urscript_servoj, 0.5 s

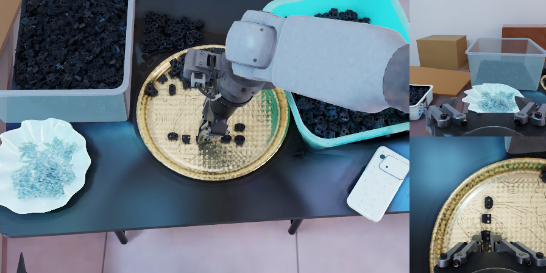R joints 34 59 -105 67 68 -23 -44, 567 -182 15, 5 29 -95, 94 -33 -5, 14. L joints 100 -76 -32 -129 -11 14 2, 416 194 144, 95 -18 -25, -18 -98 2, 90. Camera 165 -58 915, 40 -13 -90, -31 -95 0
servoj([0.5965, 1.0265, -1.8321, 1.1698, 1.1881, -0.3951, -0.7602]) # right
rq_move(214) # right
servoj([1.7530, -1.3340, -0.5610, -2.2560, -0.1994, 0.2437, 0.0327]) # left
rq_move(0) # left

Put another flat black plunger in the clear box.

servoj([0.7571, 0.9975, -1.7894, 1.3202, 1.1996, -0.4999, -0.6557]) # right
rq_move(255) # right
